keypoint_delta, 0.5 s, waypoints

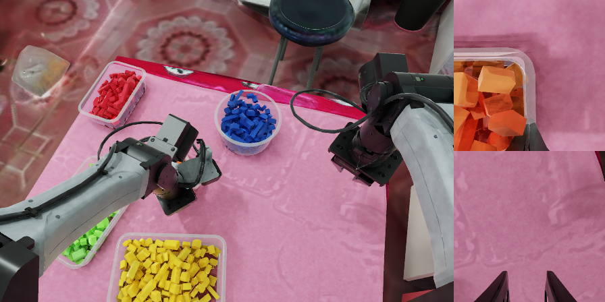R 229 544 234, 5 100 5, 76 -1 -65, 28. L -102 662 232, 9 98 16, 49 9 -87, 0. Camera 702, 0 89 45, 100 0 0

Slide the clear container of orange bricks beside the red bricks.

R484506514498500504504500497 L470502592511499484526499489
